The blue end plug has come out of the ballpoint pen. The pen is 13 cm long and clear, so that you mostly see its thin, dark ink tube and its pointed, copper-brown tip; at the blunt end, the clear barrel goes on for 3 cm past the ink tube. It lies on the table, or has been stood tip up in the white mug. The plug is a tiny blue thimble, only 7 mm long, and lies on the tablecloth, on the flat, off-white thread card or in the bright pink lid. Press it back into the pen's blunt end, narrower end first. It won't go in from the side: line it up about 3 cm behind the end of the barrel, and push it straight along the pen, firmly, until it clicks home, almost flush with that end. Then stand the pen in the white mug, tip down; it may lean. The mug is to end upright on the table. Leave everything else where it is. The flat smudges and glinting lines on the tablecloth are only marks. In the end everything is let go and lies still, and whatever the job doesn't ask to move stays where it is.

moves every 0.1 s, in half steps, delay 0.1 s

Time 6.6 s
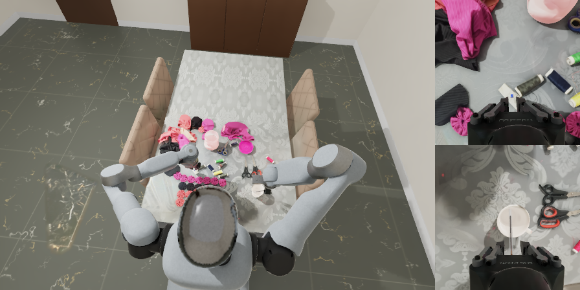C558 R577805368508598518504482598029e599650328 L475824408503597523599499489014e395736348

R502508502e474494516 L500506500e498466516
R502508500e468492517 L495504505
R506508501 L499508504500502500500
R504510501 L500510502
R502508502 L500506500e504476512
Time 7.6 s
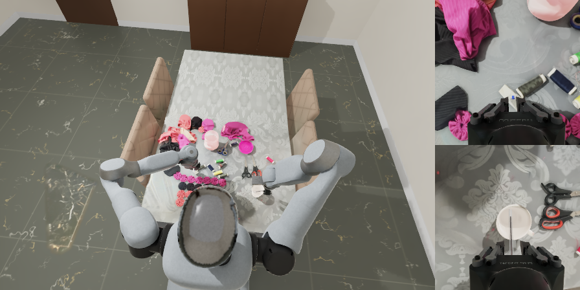C558 R577810369508598518504482598029e594652333 L474827409504597522599499487014e395728352

L502510500e506484511
L502512498e508480513
L500506502
L502508500
L500500500
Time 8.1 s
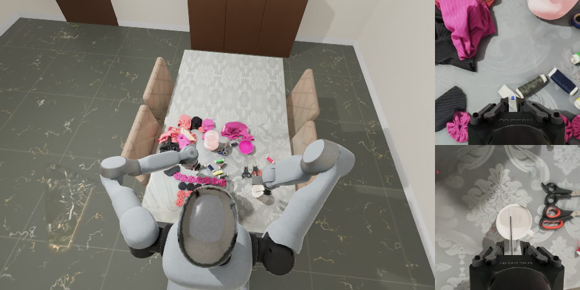C558 R577810369508598518504482598029e594652334 L475829409504597523599499487014e395726353

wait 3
L502502498
hold
R500500500500500500472 L502502498500500500486
R500500500500500500472 L502502498500500500486
R500500500500500500482 L502502498500500500492
R500500500500500500495
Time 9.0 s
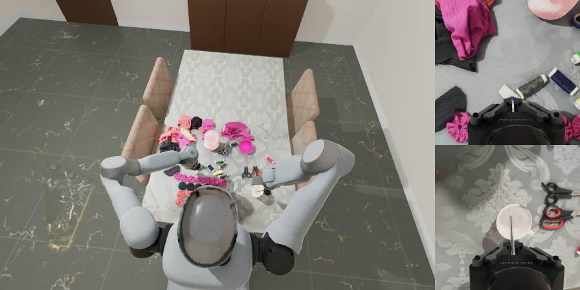C558 R577810369508598518504482598006e594652334 L475829409504597523599499487005e395726353

R500500500500500500495
R500500500500500500495
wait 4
R502484500 L502472500
R504468499 L502442500
R506446499 L514430516512512502496
R508436497 L526438525523524505496
R508432501500502502495 L536462511523532507496
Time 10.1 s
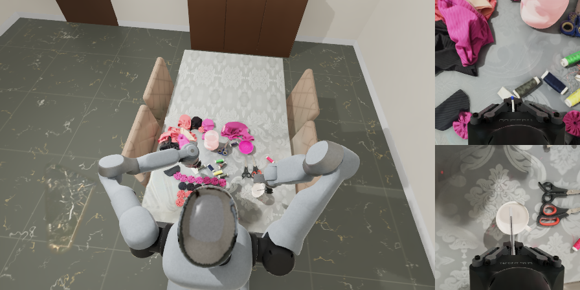C558 R578803368508598517504482598006e594646328 L477820410504596527598501482005e395722354

R508432503501502506495 L538476511523532507496
R504448514502506512495e532478441 L540488511523530507496e514478516
R501466518502512518495e544496453 L538490513523530507496e517474518
R495484525501512520495 L536490513523532507496
R495494525501512520495 L534492513523530507496
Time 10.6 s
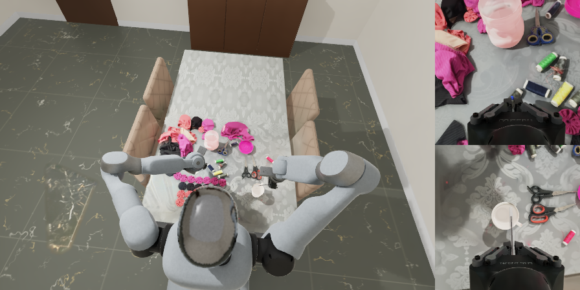C558 R579791370499599517511483598006e599640316 L486815413508589546589514456005e398719356

R496502527501512520495 L534492511523530507496
R495508523499512520495 L536492511523530507496e519476518
R495512525499512520495 L534494511521530509496e521470519
R495514523501512520495 L534490515523532509496
R493516523501512520495 L534492515523530509496
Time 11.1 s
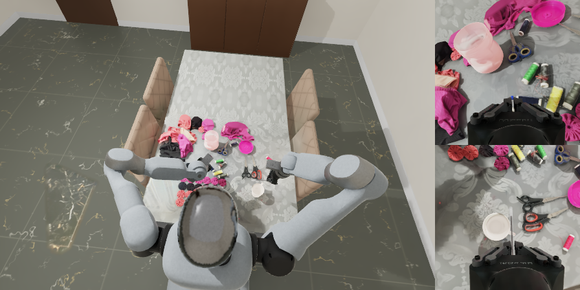C558 R577792376483597518523486596006e607646314 L496814416518578560572531438005e402716360

R493516523499510520495 L532496512523528507496
R491516525499510520495e540544500 L536492515523530507496e523476517
R493516525501512520495e540544498 L530494516523530509496e525470517
R491514523501512520495 L533490520525530509496
R491514523499512520495 L529494518523528509496
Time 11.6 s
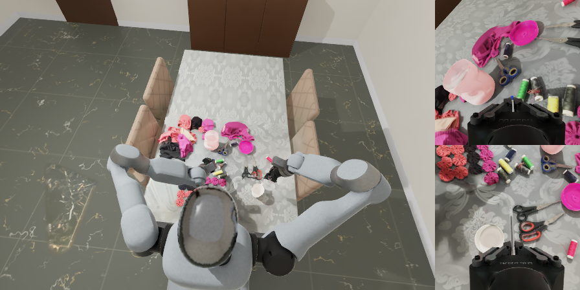C558 R575796382469593520533491594006e616654315 L505812419530567568552548430005e406713363

R491514525499512520495 L531492518523528507496
R493516525501512520495 L531490520523530507496
R493516525501510520495 L529494520523528509496
R493516523499510520495 L529492522525528509496
R493516525499512520495 L533492520523530509496
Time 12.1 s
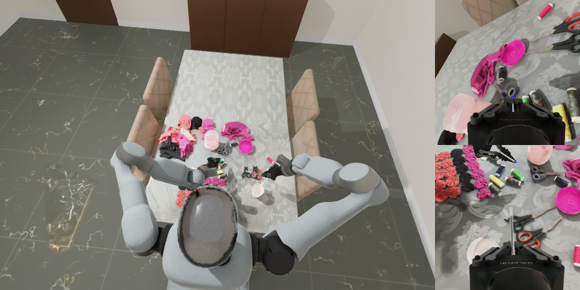C558 R572799387455586523543499590006e621664316 L515811422545554571529566431005e411711365

R493516523499512520495e524548501 L527492522523528509496
R493516523501510520495e524548499 L530490524525528507496
R493514525501512520495 L529492522525528507496
R493514525499512520495 L530492524525528509496e517500506
R493514523499510518495 L530490524525528509496e515500506
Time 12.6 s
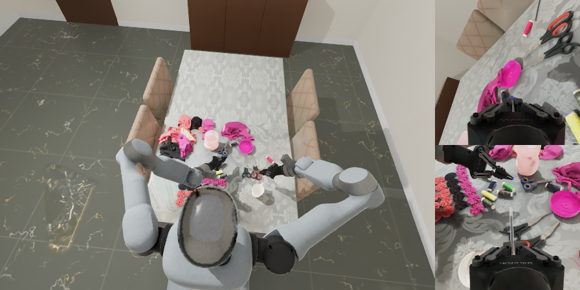C558 R570803394441576528552509585006e626676318 L526809424564542565503582443005e418709368

R495516523501510518495 L529494522523528509496
R495516523501512520495 L531496520523528509496
R497516521499512518495 L531490518525526507496
R497514519498508516495 L526490515521522505496
R496510517500506512495 L522492511517518506496
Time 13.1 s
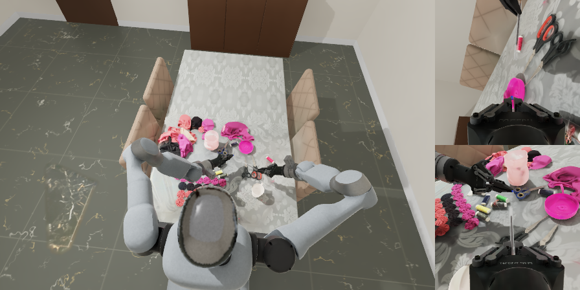C558 R568807399432565533557519580006e628686320 L536809426577534554485592463005e425709370

R500508512501506508495 L515492508513510504496
R497502506501504506495 L511492505508506501496e500506500
R499502504 L510494499506506501496e496506499
R499500504501502504495 L506496503
R499500504 L505494505504502501496
